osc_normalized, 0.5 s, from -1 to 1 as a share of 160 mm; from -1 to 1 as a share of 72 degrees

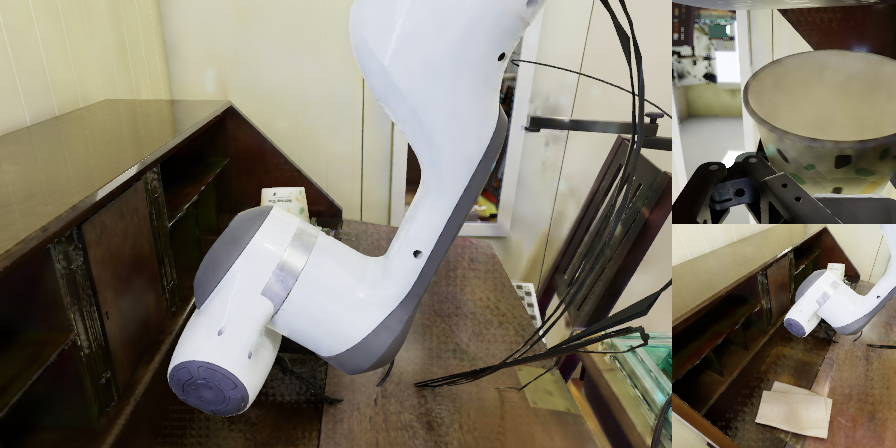R 564 -241 141, -2 -100 -1, 100 -2 -1, 75. Camera 443 396 428, 7 -91 -41, -100 -8 0

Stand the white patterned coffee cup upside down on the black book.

[0.002, -0.006, -0.034, 0.000, 0.000, 0.000, -0.70]
